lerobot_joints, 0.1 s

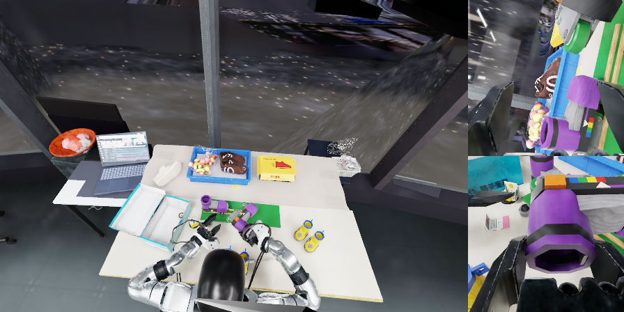R joints -27 -53 9 -36 62 50 10, 295 -54 140, 56 73 -40, 78 -62 -2, 50. L joints -16 61 -34 -41 21 23 1, 311 73 152, 84 -54 -6, -21 -23 -95, 69. Camera -85 -15 1019, 67 5 -74, 11 -99 3
{"right_j1.pos": -26.9, "right_j2.pos": -53.1, "right_j3.pos": 8.6, "right_j4.pos": -35.9, "right_j5.pos": 62.2, "right_j6.pos": 50.0, "right_j7.pos": 9.5, "right_grip.pos": 60, "left_j1.pos": -16.3, "left_j2.pos": 61.3, "left_j3.pos": -33.9, "left_j4.pos": -40.5, "left_j5.pos": 20.9, "left_j6.pos": 22.5, "left_j7.pos": 0.8, "left_grip.pos": 83}

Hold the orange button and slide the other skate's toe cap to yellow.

{"right_j1.pos": -26.4, "right_j2.pos": -53.5, "right_j3.pos": 7.8, "right_j4.pos": -35.7, "right_j5.pos": 61.9, "right_j6.pos": 48.8, "right_j7.pos": 10.3, "right_grip.pos": 11, "left_j1.pos": -23.3, "left_j2.pos": 50.1, "left_j3.pos": -57.0, "left_j4.pos": -41.9, "left_j5.pos": 55.1, "left_j6.pos": 36.8, "left_j7.pos": -5.5, "left_grip.pos": 84}
